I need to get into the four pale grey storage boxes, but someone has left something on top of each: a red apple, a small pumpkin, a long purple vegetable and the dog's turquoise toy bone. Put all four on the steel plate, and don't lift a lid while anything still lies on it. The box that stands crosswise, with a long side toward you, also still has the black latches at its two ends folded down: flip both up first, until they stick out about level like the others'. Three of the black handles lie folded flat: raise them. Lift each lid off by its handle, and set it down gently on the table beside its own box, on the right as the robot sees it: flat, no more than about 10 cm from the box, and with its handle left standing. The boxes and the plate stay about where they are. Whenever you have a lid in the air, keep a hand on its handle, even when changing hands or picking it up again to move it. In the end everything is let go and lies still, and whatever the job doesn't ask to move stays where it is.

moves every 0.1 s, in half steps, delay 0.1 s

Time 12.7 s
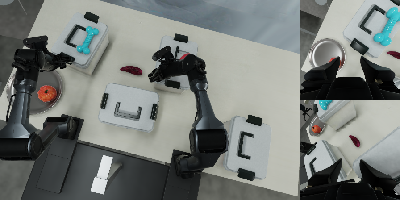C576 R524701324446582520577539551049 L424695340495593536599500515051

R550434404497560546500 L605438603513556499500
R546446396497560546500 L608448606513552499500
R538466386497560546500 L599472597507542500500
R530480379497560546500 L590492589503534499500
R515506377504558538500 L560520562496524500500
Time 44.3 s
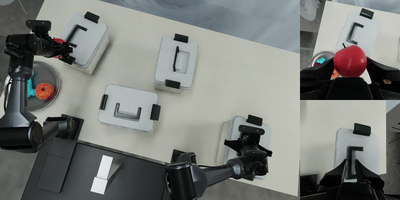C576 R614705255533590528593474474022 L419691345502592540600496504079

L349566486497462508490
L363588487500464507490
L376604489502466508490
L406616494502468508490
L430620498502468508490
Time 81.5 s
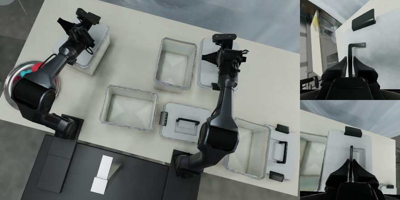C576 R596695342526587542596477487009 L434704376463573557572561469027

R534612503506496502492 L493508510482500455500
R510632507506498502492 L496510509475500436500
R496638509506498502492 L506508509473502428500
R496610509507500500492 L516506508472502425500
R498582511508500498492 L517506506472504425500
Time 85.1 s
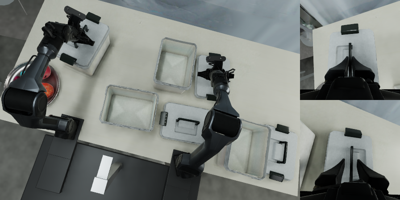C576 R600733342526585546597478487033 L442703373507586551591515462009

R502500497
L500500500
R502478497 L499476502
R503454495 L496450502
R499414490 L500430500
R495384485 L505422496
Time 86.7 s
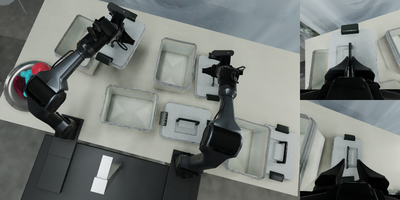C576 R598711338526586544597477488033 L489691368508585551590515460009

L556608494
L532634499
L511650502
L498654503
L498628503
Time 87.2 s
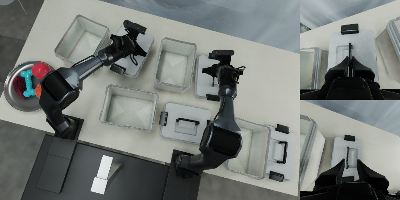C576 R598711338526586545597477488033 L495717366505586550591517462009

L500604504
L500568504
L501548503
L497532501
L496524500
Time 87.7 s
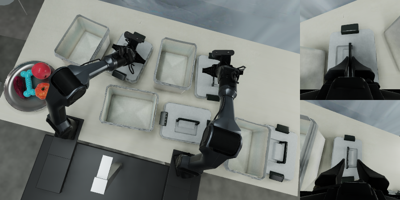C576 R598711338526586545597477488033 L496731366506586551591516462009

L496518500
L496514500
L494512498
L494510498
L494510498
L496510500
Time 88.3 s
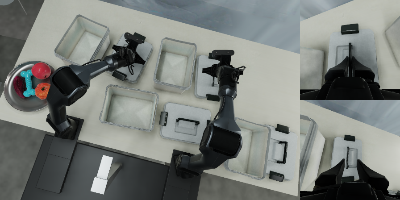C576 R598711338526586545597477488033 L495732366506586551591516462009

L497506498
L498504499
hold
hold
L498502499500500500527
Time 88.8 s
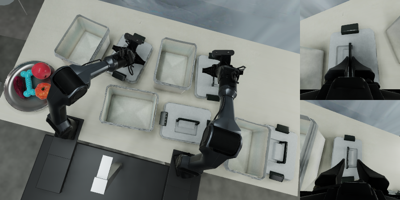C576 R598711338526586545597477488033 L495733366506586551591517462009

L498502499500500500527
L498502499500500500518
hold
hold
hold
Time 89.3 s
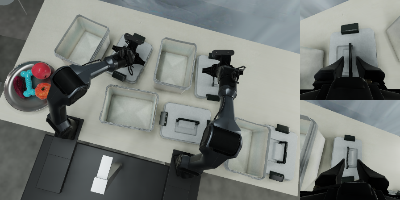C576 R598711338526586545597477488033 L495733366506586551591517462034

hold
L500476500
L499454497
L494416491
L488384485
L484386477
L483402475
L489442481
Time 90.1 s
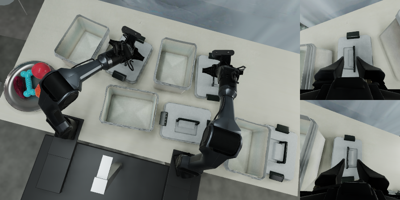C576 R598711338526586545597477488033 L493714364506585553591517462034

L497472486
L501490491
L503492492
L504492493
L504492493
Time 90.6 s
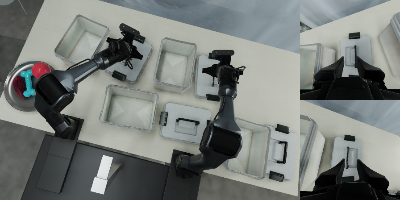C576 R598711338526586545597477488033 L492712363505585552591517462034

L503492495
L502494497
hold
hold
hold
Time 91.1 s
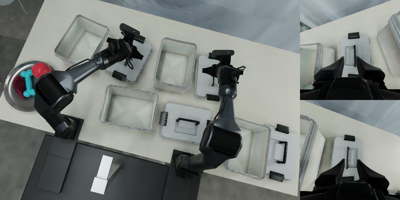C576 R598711338526586545597477488033 L492711363506586551591517462034

hold
hold
hold
hold
hold
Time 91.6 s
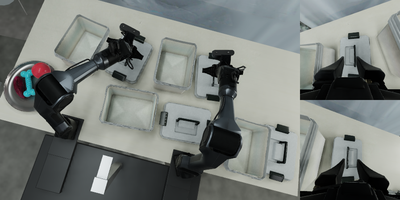C576 R598711338526586545597477488033 L492711363506586551591517462034

hold
hold
hold
hold
hold
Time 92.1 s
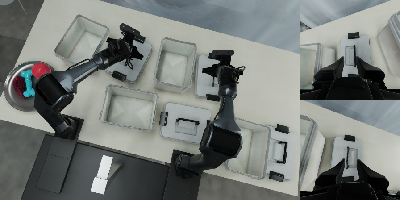C576 R598711338526586545597477488033 L492711363506586551591517462034

done
